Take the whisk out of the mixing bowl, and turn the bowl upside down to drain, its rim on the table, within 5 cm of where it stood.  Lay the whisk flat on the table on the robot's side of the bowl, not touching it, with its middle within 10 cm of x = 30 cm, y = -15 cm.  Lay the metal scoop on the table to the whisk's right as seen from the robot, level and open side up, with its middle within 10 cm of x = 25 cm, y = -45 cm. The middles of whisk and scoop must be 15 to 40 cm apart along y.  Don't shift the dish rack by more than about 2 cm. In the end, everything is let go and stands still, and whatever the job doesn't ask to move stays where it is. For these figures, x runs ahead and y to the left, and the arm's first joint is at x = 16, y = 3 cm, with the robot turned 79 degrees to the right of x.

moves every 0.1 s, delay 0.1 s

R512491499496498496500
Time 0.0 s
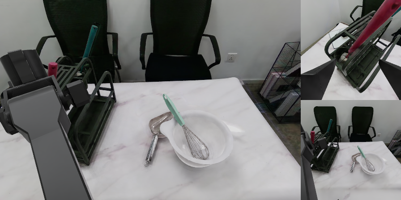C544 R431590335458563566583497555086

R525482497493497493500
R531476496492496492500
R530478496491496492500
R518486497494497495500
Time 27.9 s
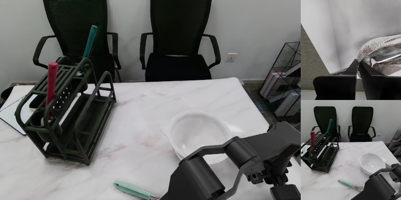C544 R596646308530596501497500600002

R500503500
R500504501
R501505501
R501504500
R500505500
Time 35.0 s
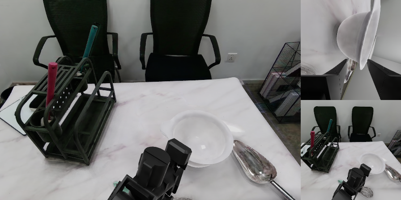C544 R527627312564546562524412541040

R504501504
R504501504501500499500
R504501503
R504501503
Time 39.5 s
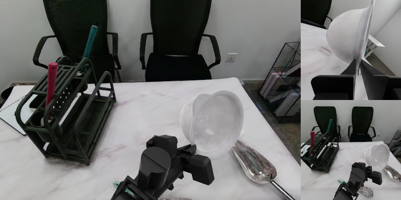C544 R531612317569520570570455444005

R500499499535508535495
R500500500535508535495
R500501500534508535495
R500500500535508535496
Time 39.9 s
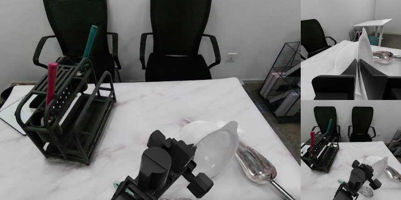C544 R531612317569520570566522428004

R500500500535508535495
R500501500535508535494
R500503499532507534494
R500503499531507533494
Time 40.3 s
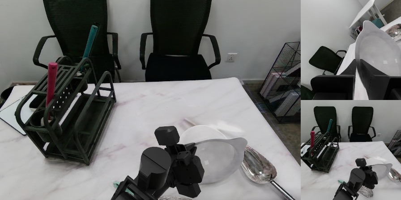C544 R531611317569519570532579447003

R500504499526506528500
R500502500521505522500
R500502500511502512500
R500500500500500500500
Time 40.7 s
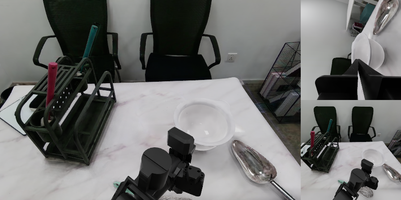C544 R531612317569520570497597476000

R500500500500500500500
hold
R500501500502501503500
hold
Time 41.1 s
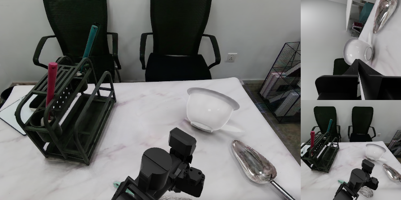C544 R531611317568520570495597478000

hold
hold
R500502500
hold
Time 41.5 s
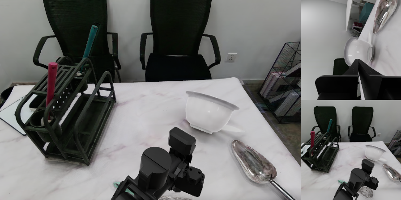C544 R531611317569520570495597478000

hold
hold
hold
hold
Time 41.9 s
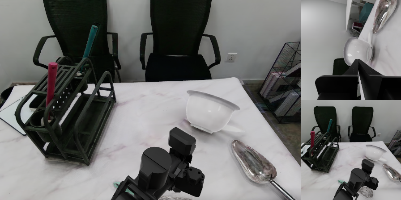C544 R531612317569520570495597477000

hold
hold
hold
hold
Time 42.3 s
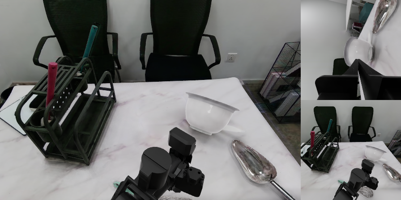C544 R531612317569520570495597477000

hold
hold
hold
hold
hold
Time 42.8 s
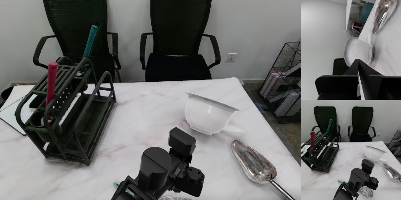C544 R531612317569520570495597477000

hold
hold
hold
hold
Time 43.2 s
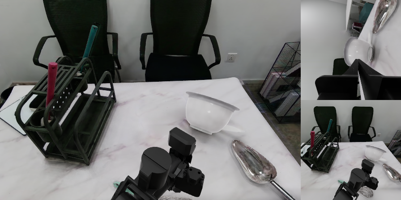C544 R531612317569520570495597477000

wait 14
R501499500
R502497502499499501500
R503493506498499501500
R504491509496498503500
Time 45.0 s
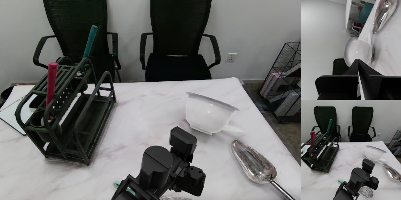C544 R531611318568521570494597477000

R505488511495498504500
R507486513494498504500
R508484516493498505500
R510483519493498506500
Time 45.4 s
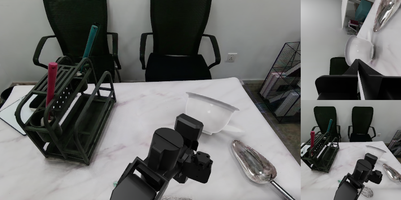C544 R534606323565530570489595469000

R511484521492497507500
R511485522491497507500
R511486523491497508500
R513487524491497508500
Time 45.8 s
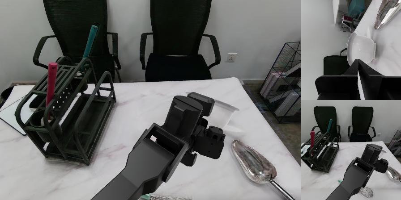C544 R538600331559544568482589458000

R513490525490496509500
R512492525490496509500
R512495525491497509500
R512497524491497509500
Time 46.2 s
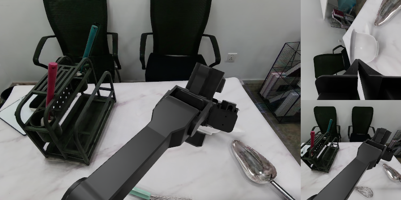C544 R543596341550560563474580446000

R511500523491497509500
R510502521491497509500
R509505520492497508500
R508506518492497507500
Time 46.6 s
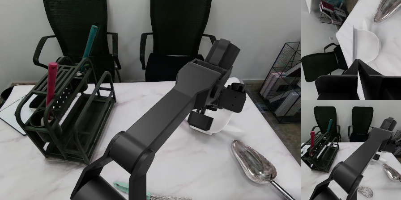C544 R548596350539573556466568435000

R507506516493497507500
R506506513494498507500
R504507511495498506500
R503509509495499505500
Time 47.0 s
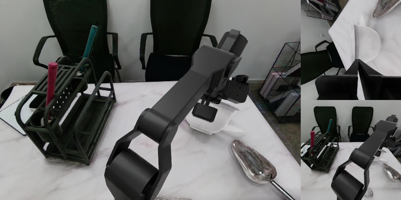C544 R550599356530581550463558428000

R503507507496499504500
R501505505497499503500
R500503503
R500501501
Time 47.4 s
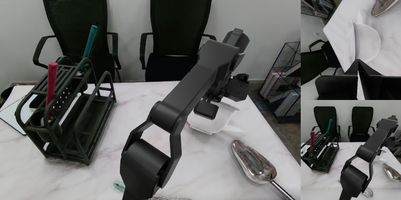C544 R551602358525585546461553425000

hold
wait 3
R502505503500500501519
R503510505500500501519
R503513507500500500515
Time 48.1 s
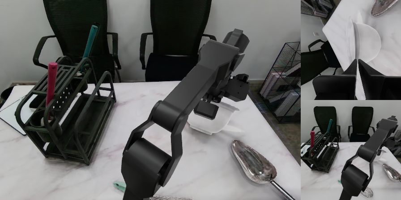C544 R551603359525585546460552424012

R503511506
R503511505500500500512
R503512505500500500512
R503514505500500500505
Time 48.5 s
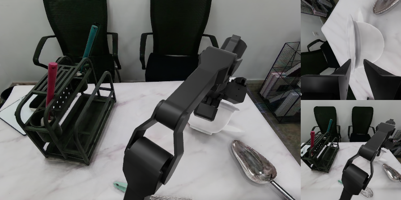C544 R552607361525585546461553424028

R503513505
R500512500500500500496
R497512496
R496513494
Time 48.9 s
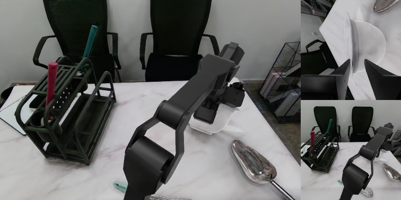C544 R553613362525585546461553425025

R496508492500500500496
R494505489500500500495
R493504487
R493504488
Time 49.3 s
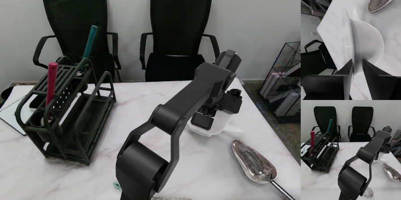C544 R551616358525585546460553425019

R493504488
R492504488501499500500
R493505487
R493504488
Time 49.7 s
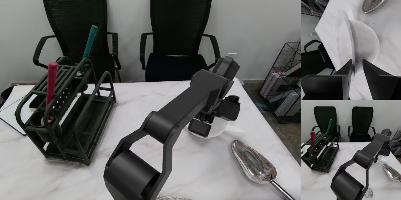C544 R548617353525585547461553425020

R493504489501500499500
R493506489
R493508489
R494508488501500500500
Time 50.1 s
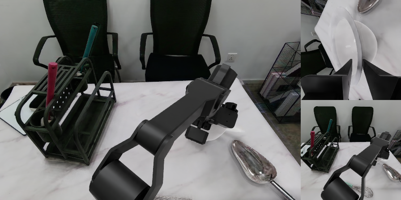C544 R546619349526584548461554426020

R494507489
R494507490
R495508491501500499500
R495508491
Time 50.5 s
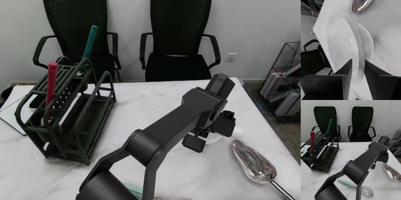C544 R543622344526583549461555426020

R496506493
R497505495500500500505
R496506495501500500505
R497506494
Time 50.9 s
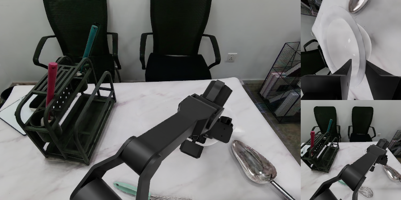C544 R542624341526583550461556427024

R497506495
R497505495
R497504496
R498504496
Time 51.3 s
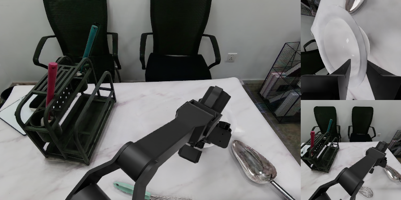C544 R541626339527582550461557427026

R498503497
R498503497
R498503497
R498503497
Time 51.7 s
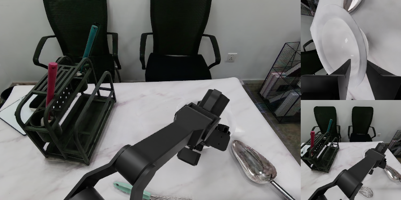C544 R540627338527582550461557427026

R498504497501500499500
R499504497
R498504498
R498503498
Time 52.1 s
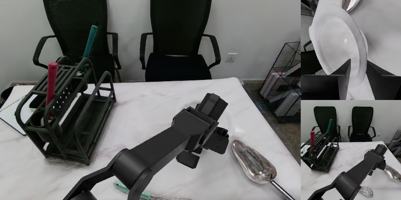C544 R540629337527582551462558428026

R498504497
R499503497
R498503498
R499501499
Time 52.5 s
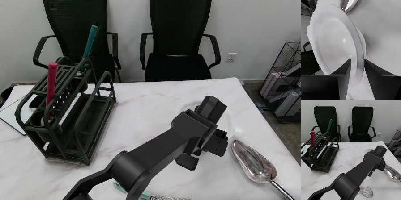C544 R539630336527582551462558428026

hold
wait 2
R502500500500497500500
R503502499500494500500
R505503499500493500500
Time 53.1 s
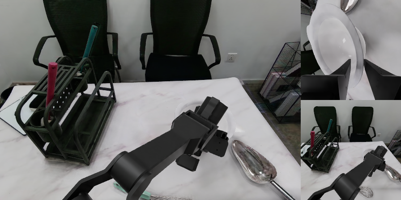C544 R539630335526581552464558427026

R505503499500494500500
R505503500500495500500
R503503499500495500500
R502502500500497500500
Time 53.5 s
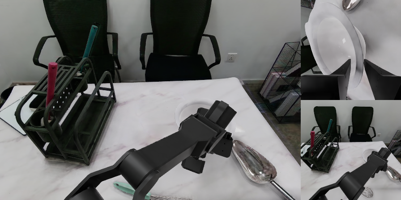C544 R541631335522581554470558425026

R503502500500497500500
R503503499500496500500
R504503498500495500500
R504502499499495500500
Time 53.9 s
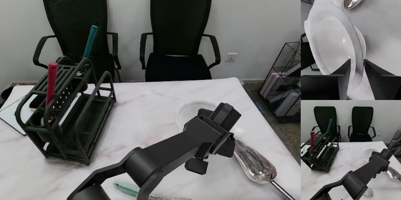C544 R542632335519581555474558423026

R504502500499495500500
R504502500500495500500
R504502499500495500500
R502502499500497500500
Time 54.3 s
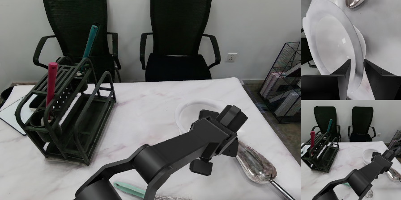C544 R544633335515581556479558421026

R501501500500499500474
R500501500500500500474
R500501500500500500489
R500500500500500500493
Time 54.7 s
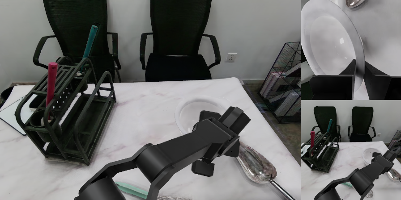C544 R544633334514582556481558421007

R501500500500500500493
R500500500500500500493
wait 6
R501485505499507501493
R501470510498514502493
R502461512497518502493
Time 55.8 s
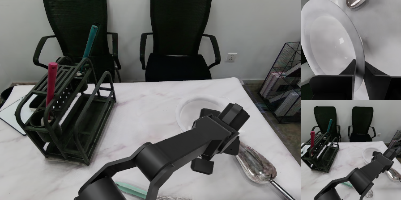C544 R544630336516582555476557421007

R502461511497518502493
R501462511497517503493
R500463511497517503493
R501463511497518502493
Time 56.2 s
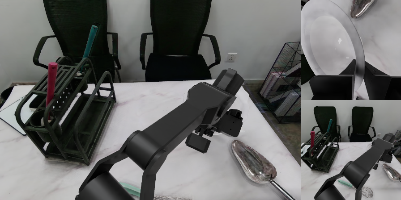C544 R545614341526585545456552427007

R501462512497518502493
R501478506495501497493
R500493501492485492493
R501502499487470486493
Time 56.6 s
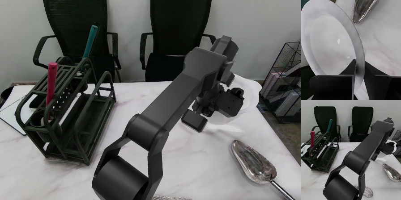C544 R545603345533587537449549429007

R500499501485464483493
R501500500483460480493
R500500500483458480493
R500501499482458480493
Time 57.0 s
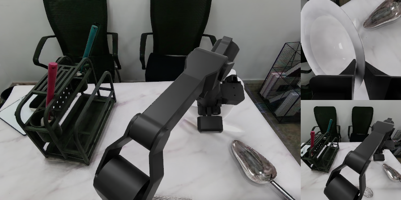C544 R546603345533587537503538407007

R500499499482458480493
R501499500482458480493
R500500501482457480493
R500501500482457480493
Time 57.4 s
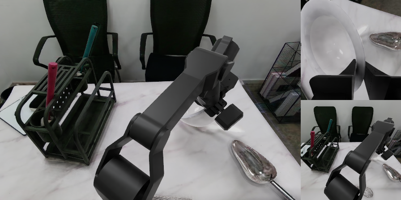C544 R546603345533587537563509423007

R500500500482458480493
R500500500482458480493
R500500500482457480493
R500501499482458480493
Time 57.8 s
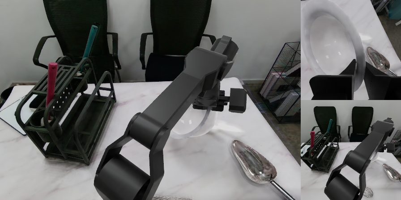C544 R546603345533587537594475476007

R500501499482458480493
R500501500483459481493
R500500499484461482493
R500499499487468485493
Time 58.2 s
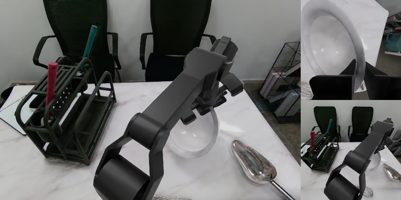C544 R547603345533587537580453538007

R500499500489474487493
R500500500494486493493
R500500500498495498493
hold
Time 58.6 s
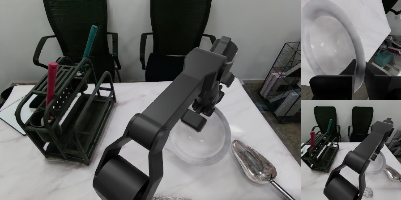C544 R547603345533587537557450566007

hold
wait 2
R501500500506501494493
R502501501512502489493
R503501501515502487493
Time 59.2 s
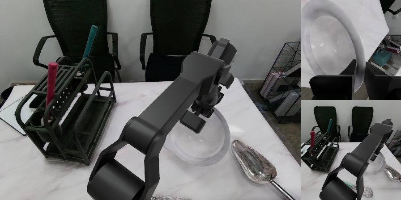C544 R546603345537583542555445562007

R503500500515502487493
R502500500515501487493
R502500500515501487493
R502500500515502487493
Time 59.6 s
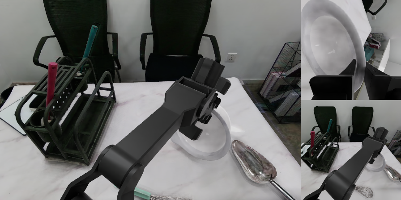C544 R547603345551565557544424547007

R502501499515502487493
R502501499515502486493
R501503499515502487493
R501505499514502487493
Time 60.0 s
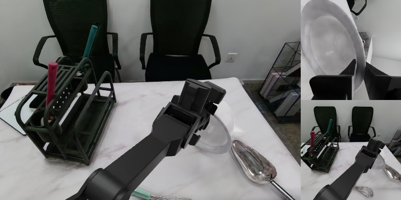C544 R548604345562541567530409528007

R501505499514501487493
R501506499513501488493
R500508500511501490493
R501508499509501492493
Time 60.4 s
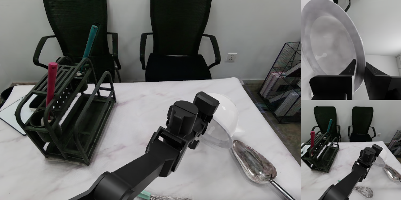C544 R548606345568517571514402510007

R501505499506501495493
R500504499505501496493
R500505500505501495493
R501506499505501495493
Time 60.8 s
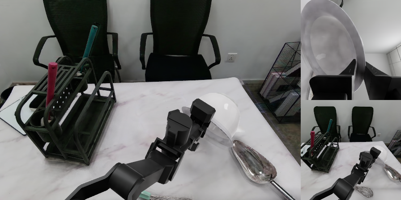C544 R549609345570505571507400501007

R501505499505500496493
R500505500504500497493
R500505499504501497493
R500503499502501498493
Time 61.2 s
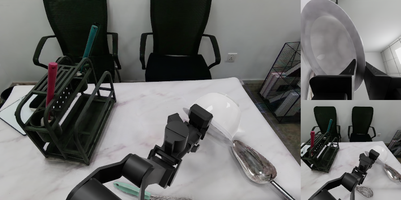C544 R549611345571497571501400494007

R500503499501500498493
R501504500
R501505499502501499493
R500504500502501499493
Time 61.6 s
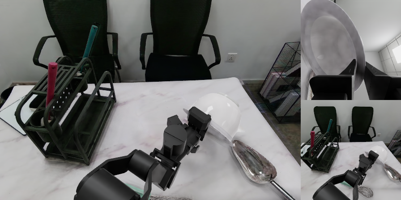C544 R549612344571494571499400492007

R499505500502500498493
R500506499
R501504499501500499493
R500504500501500499493
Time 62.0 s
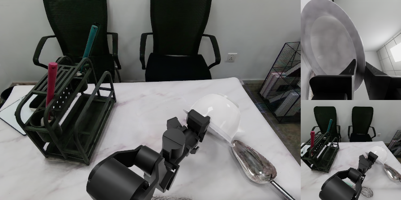C544 R549614344571490570497401490007

R500504500
hold
hold
hold
